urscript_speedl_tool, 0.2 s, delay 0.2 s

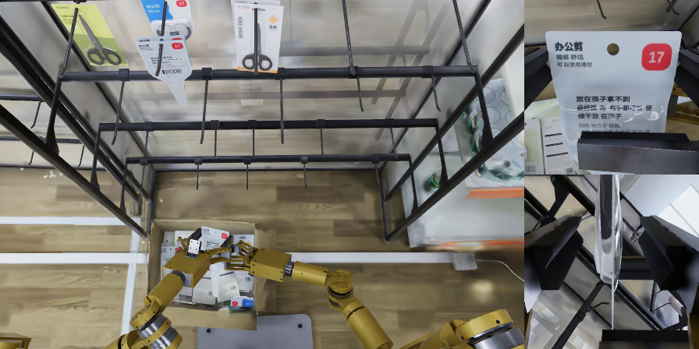R -159 1311 256, -94 19 27, -32 -71 -63, 43. L -145 1281 292, 32 71 63, 95 -20 -25, 83. Camera 1909, -1 94 35, 100 1 0

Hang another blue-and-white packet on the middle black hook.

speedl(in_tool([0.006, 0.000, 0.001, -0.01, 0.01, 0.02]), a=5) # right
rq_move(129) # right
speedl(in_tool([0.037, -0.050, -0.002, -0.01, 0.01, 0.01]), a=5) # left
rq_move(59) # left
